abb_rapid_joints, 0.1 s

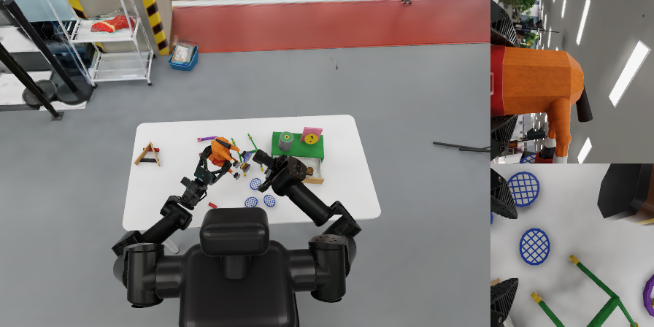R joints -31 -29 42 -109 22 74 67, 459 -113 70, 18 35 -92, 90 -44 0, 75. L joints -21 32 -54 -79 36 -48 -2, 523 49 266, 71 -58 40, -63 -77 0, 72. Camera -96 -15 1280, 47 -2 -88, -3 -100 0
T_ROB_R: MoveAbsJ [-30.8,-29.2,41.7,-109.3,21.9,74.0,67.2], vmax, fine, tool0;
T_ROB_R: g_MoveTo 74.8;
T_ROB_L: MoveAbsJ [-21.2,32.4,-54.4,-78.6,35.6,-48.0,-1.9], vmax, fine, tool0;
T_ROB_L: g_MoveTo 72.0;

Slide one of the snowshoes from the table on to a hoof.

T_ROB_R: MoveAbsJ [-29.2,-27.5,40.1,-108.5,21.9,74.3,65.4], vmax, fine, tool0;
T_ROB_R: g_MoveTo 75.0;
T_ROB_L: g_MoveTo 30.8;
